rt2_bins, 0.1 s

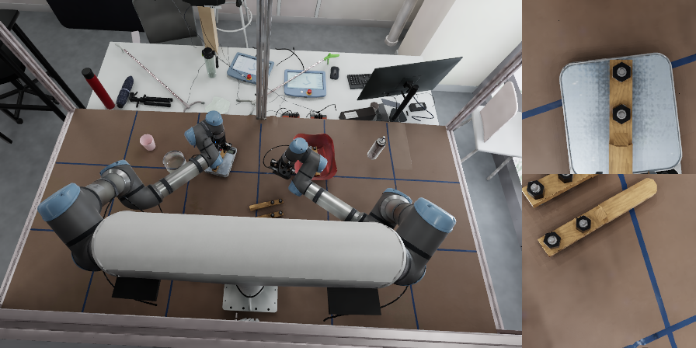R 554 -111 106, -1 26 -97, 30 92 24, 42. L 683 212 106, 0 0 -100, 33 94 0, 42. Camera -155 -25 1609, 42 0 -91, 4 -100 2

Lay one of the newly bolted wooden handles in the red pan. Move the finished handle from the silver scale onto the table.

0 114 132 128 124 121 162 134 128 128 128 128 128 128 133
